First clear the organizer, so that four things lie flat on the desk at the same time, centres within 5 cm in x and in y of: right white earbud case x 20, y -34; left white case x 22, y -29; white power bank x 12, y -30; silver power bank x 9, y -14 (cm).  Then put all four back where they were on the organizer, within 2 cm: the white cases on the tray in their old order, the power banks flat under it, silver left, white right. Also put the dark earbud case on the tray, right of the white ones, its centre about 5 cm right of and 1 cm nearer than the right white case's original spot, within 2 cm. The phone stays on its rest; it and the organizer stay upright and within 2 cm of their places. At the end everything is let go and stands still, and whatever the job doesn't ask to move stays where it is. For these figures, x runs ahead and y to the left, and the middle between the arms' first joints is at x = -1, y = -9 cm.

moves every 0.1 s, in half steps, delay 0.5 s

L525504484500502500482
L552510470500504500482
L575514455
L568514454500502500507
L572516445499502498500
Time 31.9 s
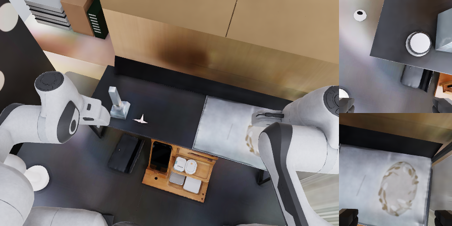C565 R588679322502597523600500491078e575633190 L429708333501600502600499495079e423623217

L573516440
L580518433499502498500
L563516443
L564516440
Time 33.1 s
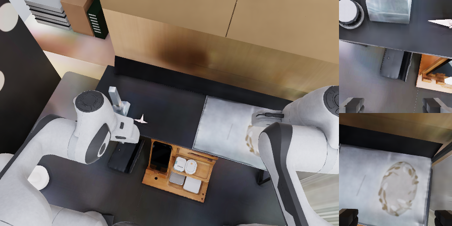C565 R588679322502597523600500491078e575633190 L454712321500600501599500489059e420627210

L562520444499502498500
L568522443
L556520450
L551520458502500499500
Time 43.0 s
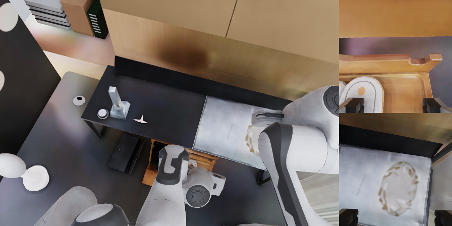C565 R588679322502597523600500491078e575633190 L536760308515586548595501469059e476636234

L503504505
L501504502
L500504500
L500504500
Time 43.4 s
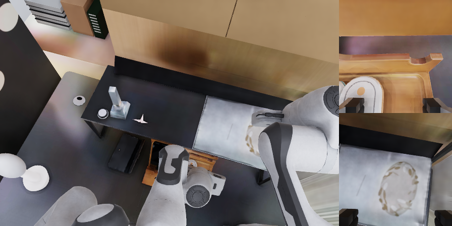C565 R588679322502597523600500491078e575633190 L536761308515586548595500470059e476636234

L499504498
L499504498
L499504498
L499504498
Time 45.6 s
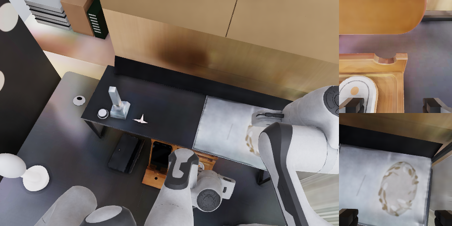C565 R588679322502597523600500491078e575633190 L546761305516586548595499469059e478638233

L498458494
L475458494490496504500
L455462496483496506500
L446468494478496507500
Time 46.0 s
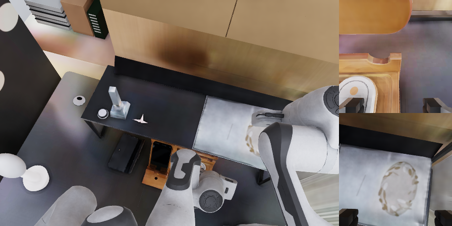C565 R588679322502597523600500491078e575633190 L547761304516586548595499469059e479638233

L438472492473498505500
L440476488472500504500
L444478483472500504500
L450478482474500504500
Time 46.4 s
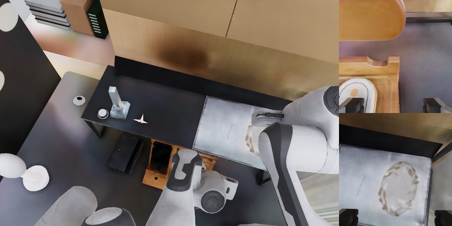C565 R588679322502597523600500491078e575633190 L547759305515586549595501470059e478637233

L457478480476502503500
L464478478481502503500
L471484480484502501500
L478488483487502501500
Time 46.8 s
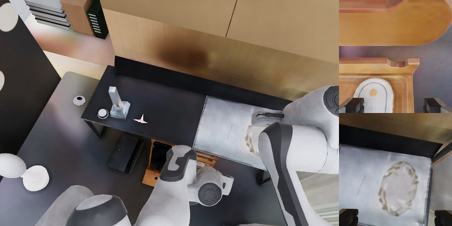C565 R588679322502597523600500491078e575633190 L542759307511589544596502472059e475634239

L481492486488502500500
L484488486490502499500
L485484488492500498500
L485480488492500498500
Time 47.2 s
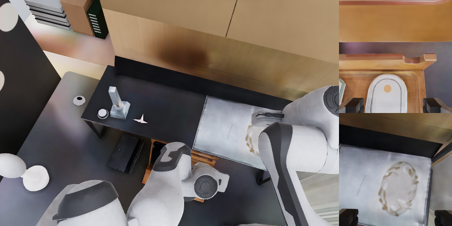C565 R588679322502597523600500491078e575633190 L538759307510592539596502472059e472631244

L487480487492502498500
L487480487492502498500
L487480487492502498500
L488480489492502498500
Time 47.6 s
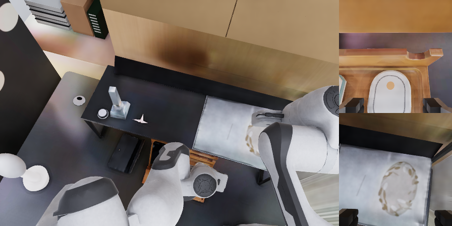C565 R588679322502597523600500491078e575633190 L537761306509593536596502472059e472631246

L493478488493500497500
L496480490493500497500
L501484494
L502488499
L501496502
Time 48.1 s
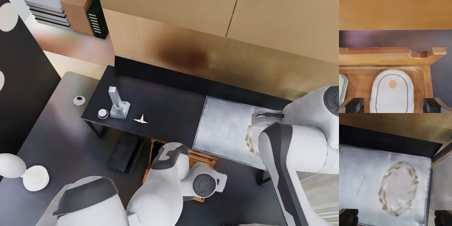C565 R588679322502597523600500491078e575633190 L536761306509593536596502471059e471630246

hold
L502506503
L502506503
L502506503
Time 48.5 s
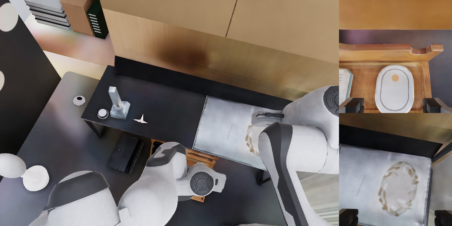C565 R588679322502597523600500491078e575633190 L535758305510594533596500471059e468628248

L502504503
L502504503
L502504503
L502504503
L502504503
L504516507503502501500
L505524511503506501500
L507526512503506501500
L511526514502506499500
L516524514502506496500
L517522513502506496500
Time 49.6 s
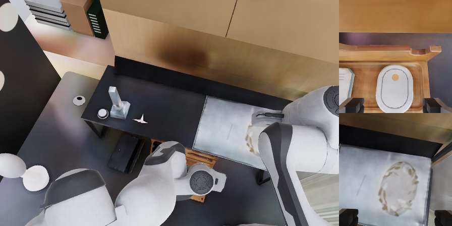C565 R588679322502597523600500491078e575633190 L535758304510594532596500471059e467627249

L519520512502504496500
L519520512
L519520512
L520516509
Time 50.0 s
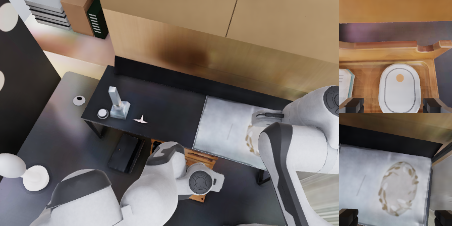C565 R588679322502597523600500491078e575633190 L533761305509594532595502469059e469629249

L519510507
L518506505
L518502505
L518502505
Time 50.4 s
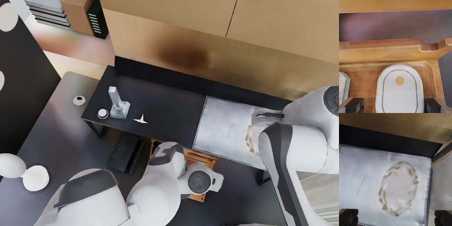C565 R588679322502597523600500491078e575633190 L534763306510594533595502467059e472630250

L518500505
L515502505
L509502504
L506502501
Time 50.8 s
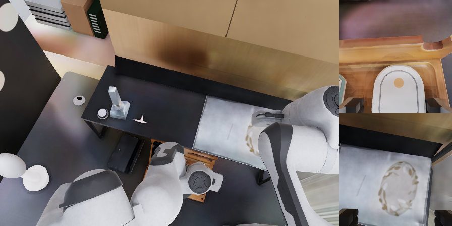C565 R588679322502597523600500491078e575633190 L534765307509594533594502467059e474632250

hold
hold
hold
hold
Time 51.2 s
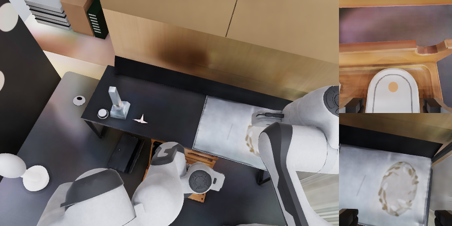C565 R588679322502597523600500491078e575633190 L536765307511594533594501467059e474632250

L497500499500502500495
L494500502500502500495
L494500502500500500493
L494500502500500500493
L494498499500500500493
L494498499500500500493
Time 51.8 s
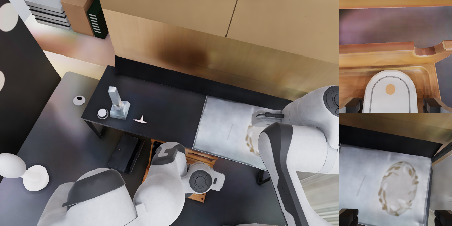C565 R588679322502597523600500491078e575633190 L536765308511594533594500467059e475632250

L494498499500500500495
L494498499500500500495
L494484494500500500506
L492468491
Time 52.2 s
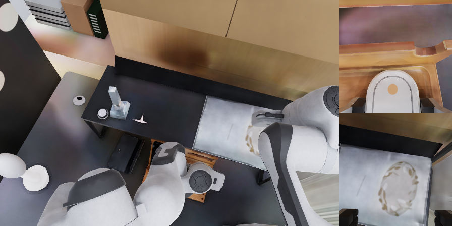C565 R588679322502597523600500491078e575633190 L536766308511594533594501466049e475633250

L498452478
L504440465497498499500
L524444449494500502500
L545450441491500501500
L567464446491502501500
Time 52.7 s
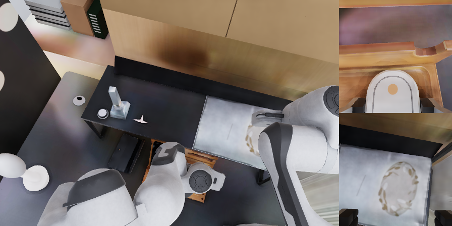C565 R588679322502597523600500491078e575633190 L536765308511594533594501466048e475632250

L582476453494504502500
L580486461494504502500
L582502472495508503500
L584518483498510504500
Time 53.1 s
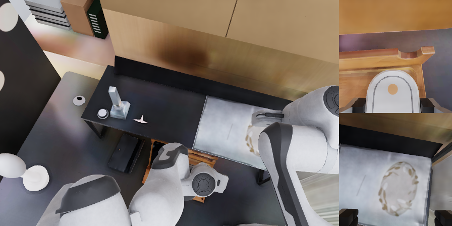C565 R588679322502597523600500491078e575633190 L539761305512593535594501465048e472631247

L586528490499510506500
L588542489500510504500
L590550488500510504500
L585550489499510503500
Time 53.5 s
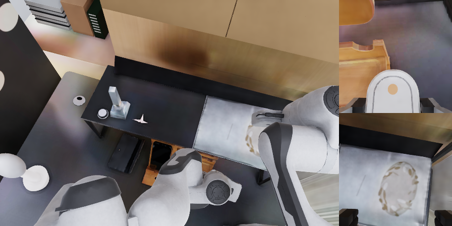C565 R588679322502597523600500491078e575633190 L550758297514594531592499461048e472631246

L579554486501512502500
L568550488501510502500
L556538491503508501500
L541534493503506498500
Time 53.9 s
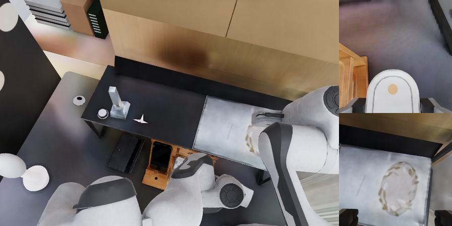C565 R588679322502597523600500491078e575633190 L561761293515594529590499456048e479636247

L530528495502504496500
L521522496
L518518498
L516512499
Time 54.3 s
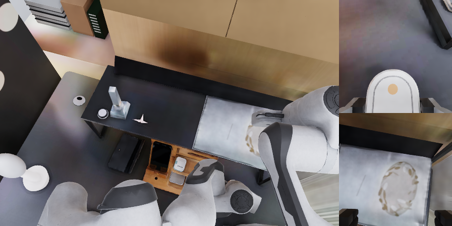C565 R588679322502597523600500491078e575633190 L571771290515595529587501451048e487644246

L515508502
L517504504
L517504504
L517504504
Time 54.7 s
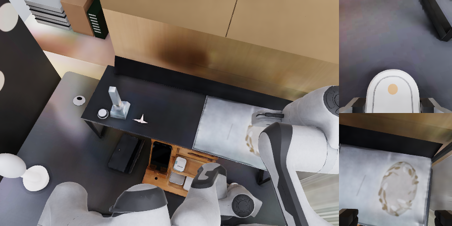C565 R588679322502597523600500491078e575633190 L573777288516594529586501448048e491649245

L517504504
L517500504
L518494503
L517492504
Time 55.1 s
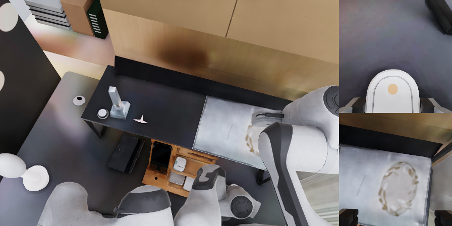C565 R588679322502597523600500491078e575633190 L573781288516594529585502448048e493652245

L517492504
L517492504
L517492504
L514492503
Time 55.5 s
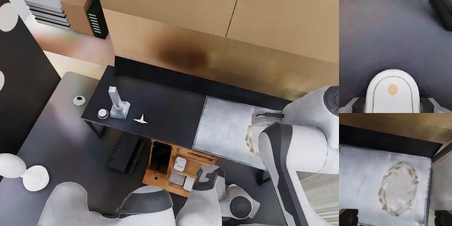C565 R588679322502597523600500491078e575633190 L573782288517594529585501448048e494653245

L508494502
L503496501
hold
hold
hold
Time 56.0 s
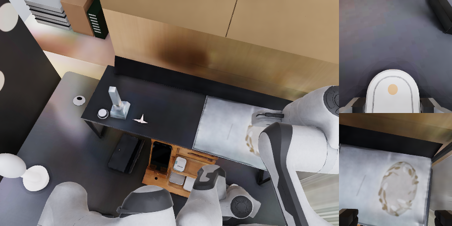C565 R588679322502597523600500491078e575633190 L574782288517594529585501448048e494653245

L497498499501500502514
L497498499501500502513
L497498499501500502510
hold
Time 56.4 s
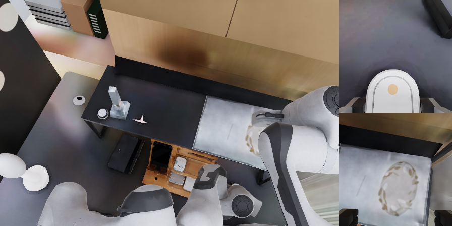C565 R588679322502597523600500491078e575633190 L575782289518594529586500449048e494653246

hold
hold
L499480498
L499462498
